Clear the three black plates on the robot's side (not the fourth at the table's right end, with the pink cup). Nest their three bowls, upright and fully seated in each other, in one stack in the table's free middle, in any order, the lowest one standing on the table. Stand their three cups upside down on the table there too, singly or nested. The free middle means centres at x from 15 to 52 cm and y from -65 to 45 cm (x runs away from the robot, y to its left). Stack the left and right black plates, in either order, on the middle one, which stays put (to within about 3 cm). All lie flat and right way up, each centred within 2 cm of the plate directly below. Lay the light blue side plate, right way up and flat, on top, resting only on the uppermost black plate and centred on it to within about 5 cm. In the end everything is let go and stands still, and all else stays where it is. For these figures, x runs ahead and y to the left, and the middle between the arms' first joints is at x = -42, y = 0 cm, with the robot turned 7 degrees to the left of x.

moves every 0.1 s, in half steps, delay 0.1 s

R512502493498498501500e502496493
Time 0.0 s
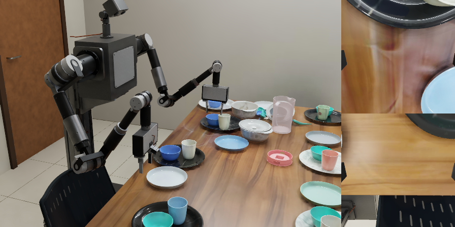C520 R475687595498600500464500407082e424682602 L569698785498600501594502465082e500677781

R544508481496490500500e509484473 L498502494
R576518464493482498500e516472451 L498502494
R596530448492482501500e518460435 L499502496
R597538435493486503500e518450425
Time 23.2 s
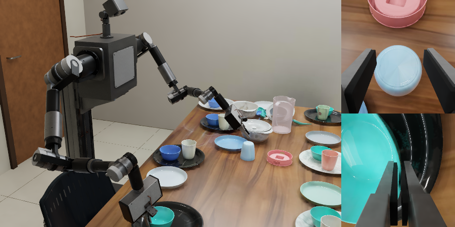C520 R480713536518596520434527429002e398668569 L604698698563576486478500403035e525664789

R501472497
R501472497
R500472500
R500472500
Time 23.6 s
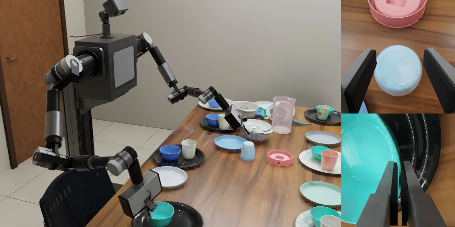C520 R480707536518596520434527429002e399667567 L604698698563576486478500403035e525664789

R502472499
R502472499
R499472498
R499472498
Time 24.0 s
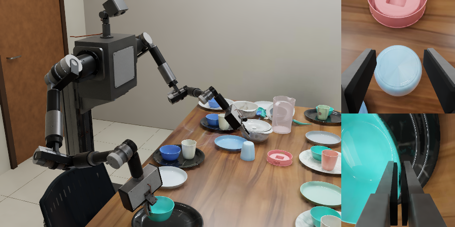C520 R480701536518596520434527429002e400665566 L604698698563576486478500403035e525664789

R502482499
R502482499
R500476500
R500484500
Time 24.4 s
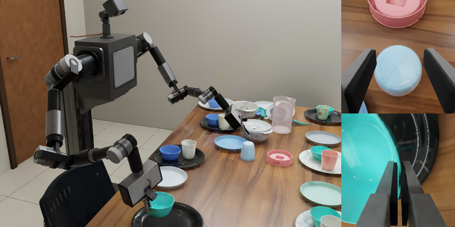C520 R480696536518596520434527430002e401664565 L604698698563576486478500403035e525664789

R502496499
hold
hold
hold
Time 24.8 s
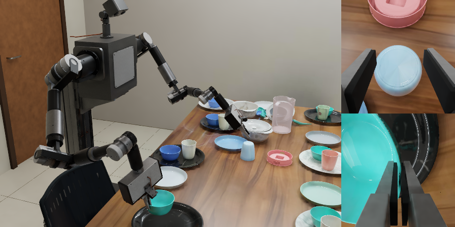C520 R481695536518596520434527429002e402663565 L604698698563576486478500403035e524665789

hold
L503500520499494503500e498504505
L506502571497480510500e493516522
L504506633496464517500e485532544
L499506689495450521500e477542564
L486506726496442523500e471546575
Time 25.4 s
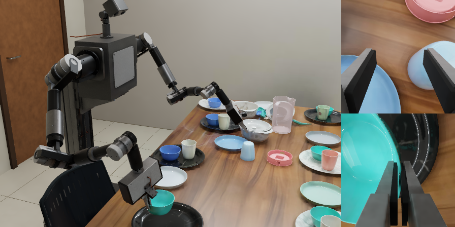C520 R481695536518596520434527429002e402663565 L604697719557582496498497400035e522669795

L469502745496438523500e465546582
L452498739495440521500e462542581
L445494714498446518500e465532571
L447490664501458513500e471522554
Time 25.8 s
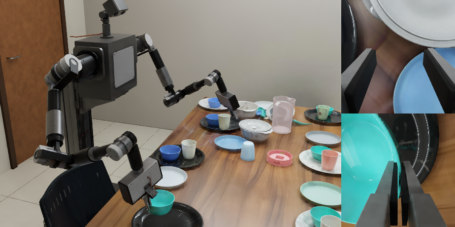C520 R481695536518596520434527429002e402663565 L596697770540590517543498410035e516677811

L465492599500474506500e481514533
L488498535499490503500e492506514
L498500505
hold
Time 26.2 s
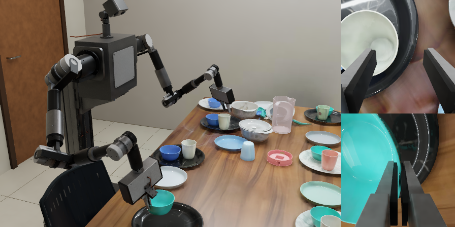C520 R481695536518596520434527429002e402663565 L590696788532592522557500418035e512680818

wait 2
R511506511e506504504
R543526539504502500499e528512517
R586548581508504503499e560522535
R625562626510502505499e586526553
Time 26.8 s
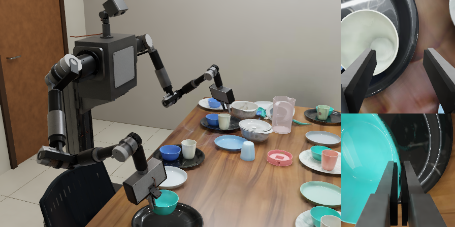C520 R487698541518596521433528431002e406665568 L589696788532592522557500418035e512680818

R655566670512500504499e608526570
R666560706510500505499e621520587
R670546737506498504499e629510603
R662530757501496504499e629498614
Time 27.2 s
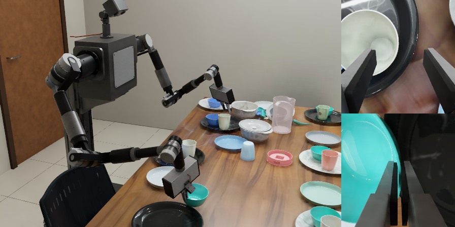C520 R520712579515595528430530435002e428669584 L589696788532592522557500418035e512680818

R644516766498496501499e620484619
R623500768493494498499e608474621
R598490752490492495499e594468618
R574480722491494493499e576464608
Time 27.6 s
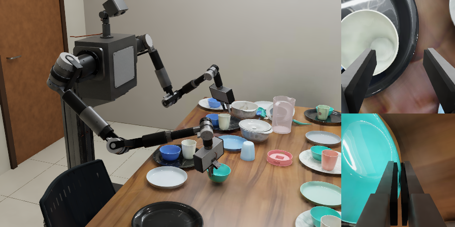C520 R550715634515596525431528433001e452666608 L589696788532592522557500418035e512680818

R549478680493496492499e554468591
R532482633493496494499e539474569
R517488577494496496499e522482541
R504494528e508494514
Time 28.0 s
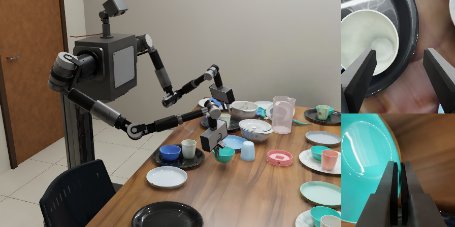C520 R560712669519596521434528430001e463661625 L589696788532592522557500418035e512680818

R500500506
hold
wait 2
R500508500 L503512503
R500514500 L504522505
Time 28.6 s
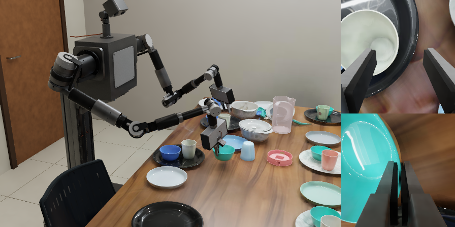C520 R560711671519596520435528429002e464660627 L590696788532592522557500418035e512680818

R500516500 L504526505
R500518500 L504526505
R500518500 L505524507503500501500
R500518500 L505524507
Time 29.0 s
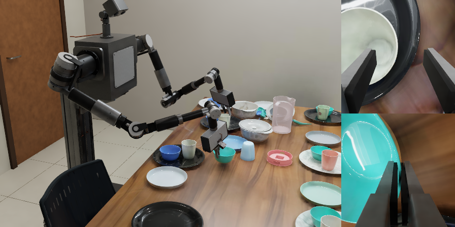C520 R561715670520596520434528430002e464661627 L591701789532592522556500417035e510681819

R497518499 L505524507
R498516501e492510514 L507526506
R500516500e493510515 L507524506501500502500
R500516504 L507524506
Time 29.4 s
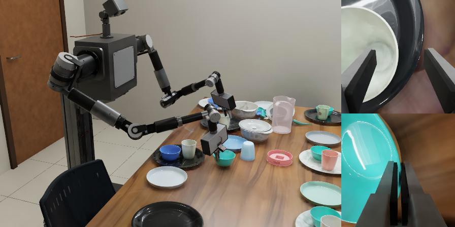C520 R561718670520596519434527430002e463662628 L592706790532592523556501417035e509682821

R499510503 L504514505
R498504501500500500521 L499504503503500501465
R500500500500500500521 L500500500501500502465
R500500500500500500506 L502500499500500500492
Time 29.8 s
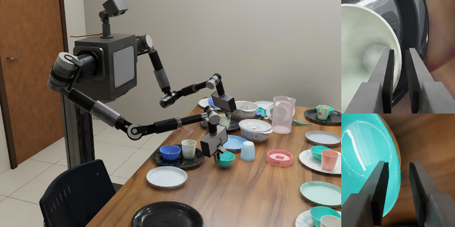C520 R560720670519596520434528430019e462663629 L593709791531592524557502418005e509682822

hold
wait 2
R499488496 L501488497
R496476495 L502476495
R499486496 L502484495
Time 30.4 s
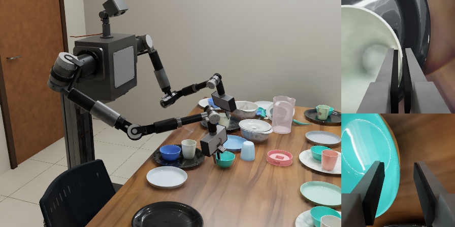C520 R560719670519596519435527429022e462663629 L593708791530592525557503418002e510682821

R499486496 L502484495
R496476495 L502476495
R499484496 L504484494
R499484498 L505484496
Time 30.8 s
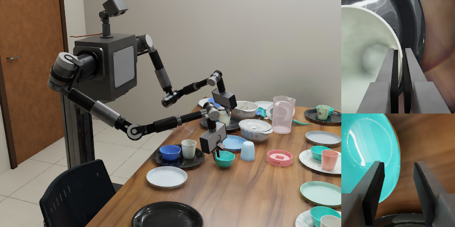C520 R559715670519596520435527429022e462662628 L593704790531592525557503418002e512680820

R500476500 L502476495
R502472499500500500540e504496509 L504474494
R502472499500500500540e504498509 L505474492
R501484502502500499534 L502484495e503498486
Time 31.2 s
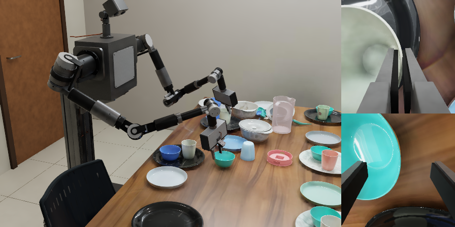C520 R559710668519596519434527430055e463661628 L594699789530592525557503418002e514679818

R500496500502500499520 L501496497
hold
hold
hold
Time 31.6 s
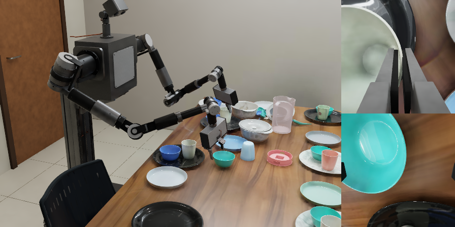C520 R559709669519596520434528430082e463661629 L594697788531592524557503418002e515678816

L502500493496500500499e500500500
L501500470487500501499e503498497
L502496439477500500499e505496492
L503490411464500501499e508494486
L496482388454500503499e507492485
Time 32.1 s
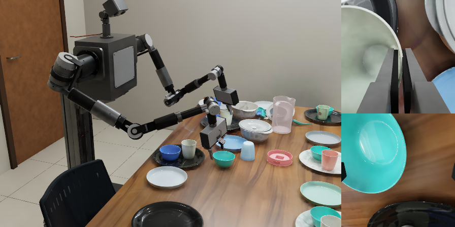C520 R559709669519596520434528430082e463661629 L594697779530595511557492418002e515678815

L491470371448498505499e511492483
L481456362446498510499e512488481
L471438357445498512499e513488478
L464422355442498516499e513488478
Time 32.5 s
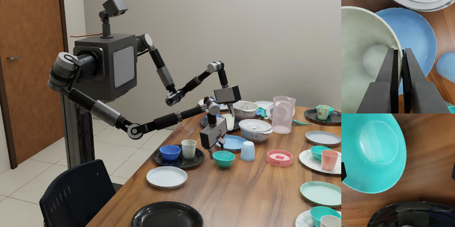C520 R559709669519596520434528430082e463661629 L591690750525593473559464428002e517676812

L457414371445500519499e512488481
L452408386450500521499e510488481
L453410405457500521499e508490482
L456420425464502518498e508492486
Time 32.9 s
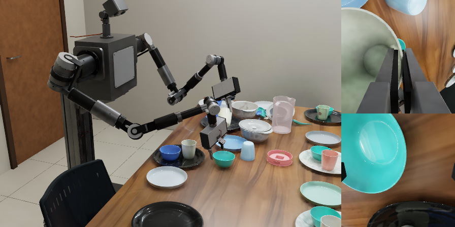C520 R559709669519596520434528430082e463661629 L581671722512578438567447447002e520674807

L468440450475502514498e506494489
L481464473486502508498e503496492
L494486490e501498497
hold
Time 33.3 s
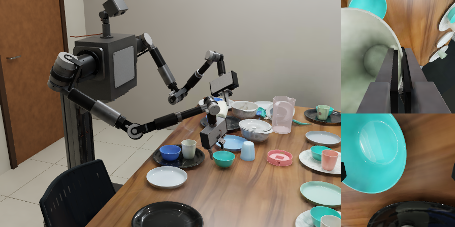C520 R559709669519596520434528430082e463661629 L576661712505567426571445455002e521672805

hold
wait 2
R500496506504504500500e501500504
R500486523519516506500e502500510
R501472542537528514500e503498518
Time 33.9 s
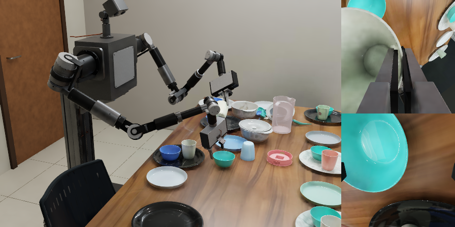C520 R559708670519595523432530433082e463661629 L576660712505567426571445455002e521672805

R505456558550538519500e503498525
R506440566563544525500e501498530
R508426566572546531500e499498530
R510418560574546538500e499498532
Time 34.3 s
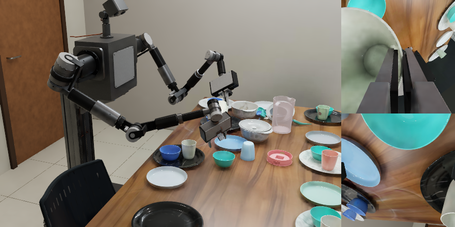C520 R561697682517581555412537472082e463661634 L576660712505567426571445456002e521672805

R513416546573540539500e501496530
R514418531567534536500e498498524
R512428519558526534500e499498520
R509444512547518527500e499498515
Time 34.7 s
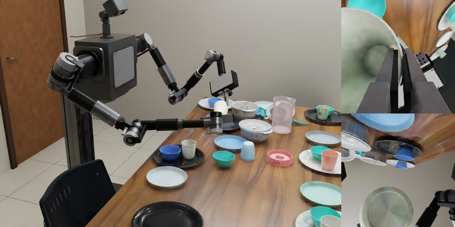C520 R563679691519548586402514514082e463661639 L576660712505567426571445456002e521672805

R506468504527510515500e499500509
R503490501508504505500e500500504
hold
hold
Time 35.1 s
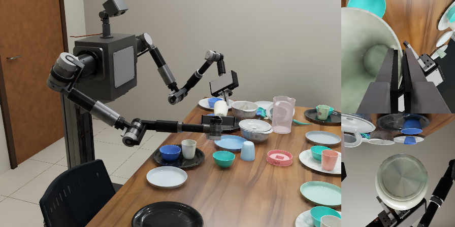C520 R564673692521535591402501522082e463661641 L576660712505567426571445456002e521672805

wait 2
R500498511
R499498520
R500496523
R500496523
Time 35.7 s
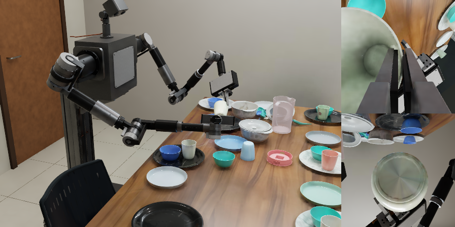C520 R564673695520535592402500522082e463661643 L576660712505567426571445456002e521672805

R500494523
R502494523e502500495
R505492524e503500490
R502496523
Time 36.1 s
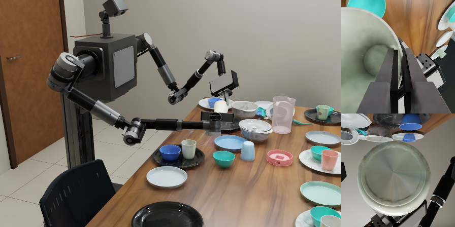C520 R565671701520534592402500521082e463661645 L576660712505567426571445456002e521672805

R504494522
R503492520
R502494512
R503498507500500500463
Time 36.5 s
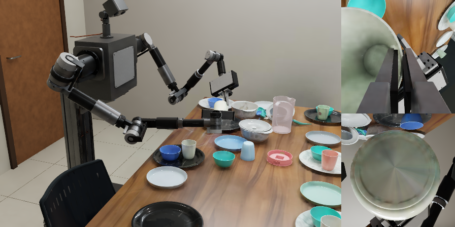C520 R565670704521535592402500522082e463660645 L576660712505567426571445456002e521672805

R502498506500500500463e501502487
R500498504500500500481e501502485
R498502501500500500481
R498500501501500502481 L500498500501500502523
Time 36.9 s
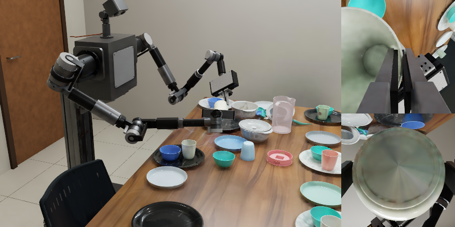C520 R566670705521535591403501522065e463660643 L576660712506567426571445456002e521672805

R500498500 L500496500501500502523
R499490492 L500486504500500500507
R495486482 L502478510
R497492486 L502484506
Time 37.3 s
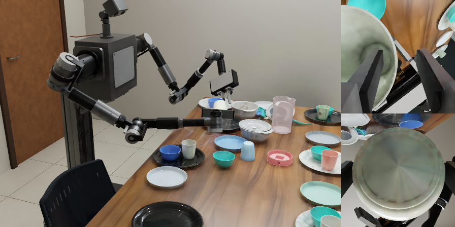C520 R565669705520535592402500522065e463660643 L575658712505567426571446456025e522671805

R499492485e500502478 L502484506e503494490
R497486480e501502474 L501478508e506492489
R497496486 L502484506
R499492485 L502484506499500498510
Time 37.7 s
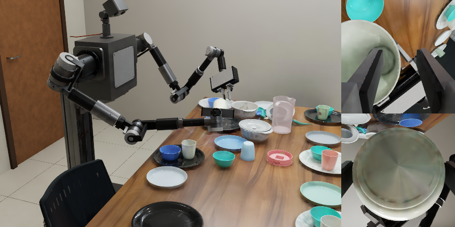C520 R565667701520534592402500522065e463661640 L576654714505567426571446456025e523670804

R497488480 L501476508500500500510
R499492487 L500484506
R500498496 L501494502
hold
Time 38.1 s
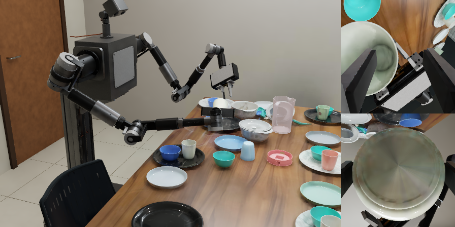C520 R564665699520535592402500522065e463661638 L576651715505566425571445456035e525668803

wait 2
R503504497497500497490e501500497
R508520486488500490490e500500489
R515540473475498480490e499502481
R524558457463496471490e500502472
R530570439452496465490e497504463
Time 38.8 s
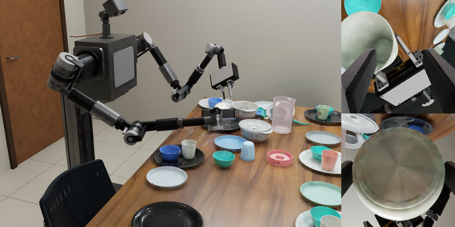C520 R567671694524544586403513520065e463661635 L576651715505566425571445456035e525668803

R535578423444492459490e494504455
R536584405436486456490e494502451
R538582387427480455490e492502445
R536580375423474456490e491500442
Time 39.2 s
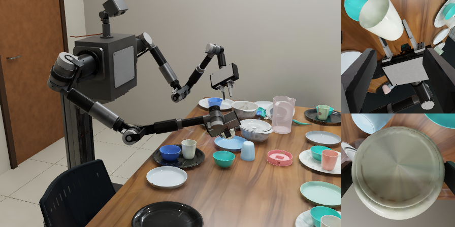C520 R575688676536569563413549497065e462662626 L576651715505566425571445456035e525668803

R534570365420470460490e488502440
R529560363419466462490e485500439
R526548366420464469490e484500440
R522536367422464474490e485496444
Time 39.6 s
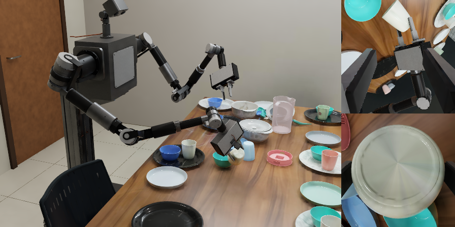C520 R582703648550583526438555444065e459662613 L576651715505566425571445456035e525668803

R516526380426462479490e482496447
R511520395434464484490e483496451
R507514412443468490490e484496459
R505508428453476494490e488496468
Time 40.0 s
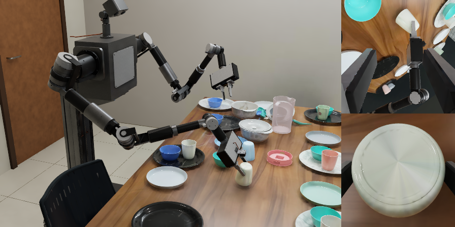C520 R586708623560580496466521409065e456661603 L576651715505566425571445456035e525668803

R502506450466482496490e491496476
R502502471480488499490e494498485
R500502489494496500490e498498494
hold
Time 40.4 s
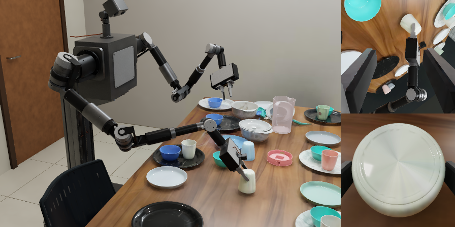C520 R586709614563577486477501403065e454660598 L576651715505566425571445456035e525668803

hold
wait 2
L482526486508510499500e500498496
L428592457527538503500e502496482
L366656442547568506500e502492465
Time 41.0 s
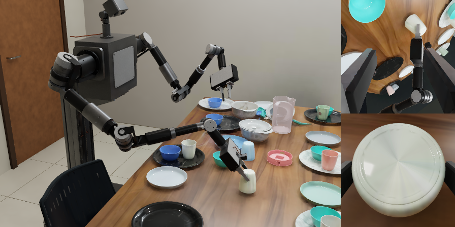C520 R586709614563577486478501403065e454660598 L572656713499571429567448447035e525668802

L331688460557586508500e500490455
L328682493557590508500e497490454
L360642521546574508500e496492461
L416586526531546508500e497494475
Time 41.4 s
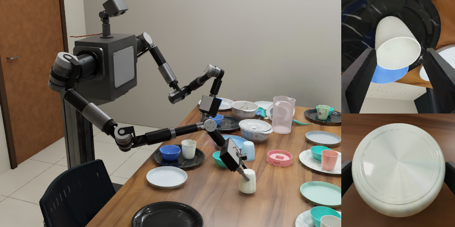C520 R586709614563577486478501403065e454660598 L538694708463590475522482404035e525666794

L469530510512518504500e500496489
L494504500
hold
hold
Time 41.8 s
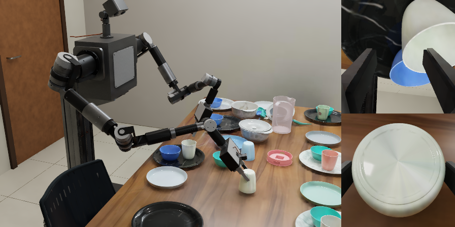C520 R586709614563577486478501403065e454660598 L531701710459590489508492401035e524665791

hold
R500502500 L492508497
R498508501 L485516495
R496510501 L483520494498500501500
R499510503e494516519 L483522494
R498512501e494520524 L483524494
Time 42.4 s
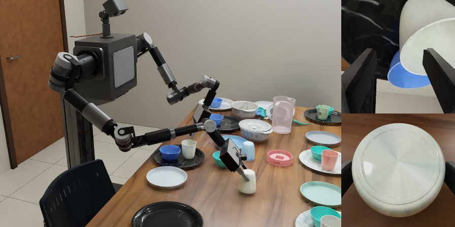C520 R586709613563576486477501403065e454661598 L529704709459590489508491401035e523667792

R499510503 L483524496499500503500
R499506503 L491514499e504500511
R501506502 L493514498e506500510
R500510500 L491522499
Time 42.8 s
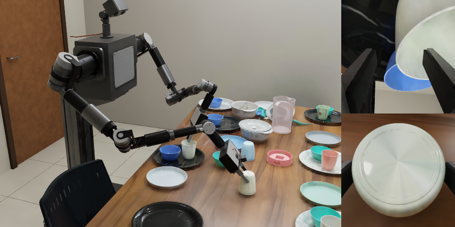C520 R586711614563576486477501403065e453663601 L525708707457590488508490401035e521669793

R500506500e496512517 L493514498
R500502500498500501518e498512516 L497504499500500500465
R500502504500500500518 L500502500498500501465
R499502503500500500505 L498500501500500500492
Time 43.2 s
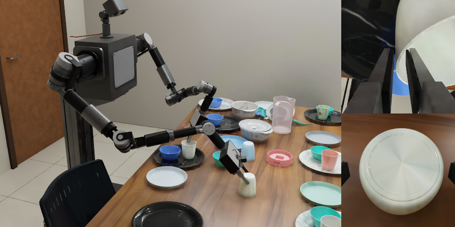C520 R586712614563576486477500403080e453665603 L524710707457590487508490401006e521669793

L500500500
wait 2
R500488500 L503492501
R500476500 L504482500
R502482499 L502488499
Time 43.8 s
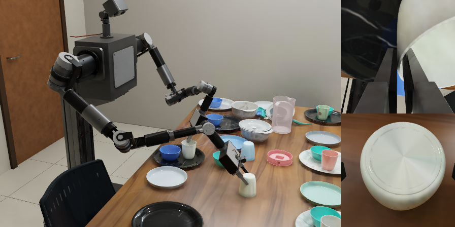C520 R586711614563577485477500403083e453665603 L525709707457590488508490401004e521669793

R502484499 L504488499
R500476500e500504511 L504484500
R499472498e501504513 L506480500e516486502
R501472502 L506480500e516486502
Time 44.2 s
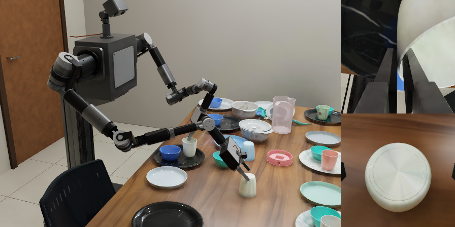C520 R586706613563576485477500403083e454664603 L525706707457590488508490401004e522668793

R500472500 L507480502
R502470499 L506480500
R502482499 L504488499
R500496500e498506511 L502496499
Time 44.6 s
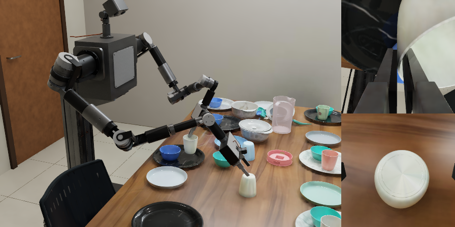C520 R586701614563576485477500403083e454663604 L526702708457590488508490401004e525666793

Re498508511
hold
hold
hold
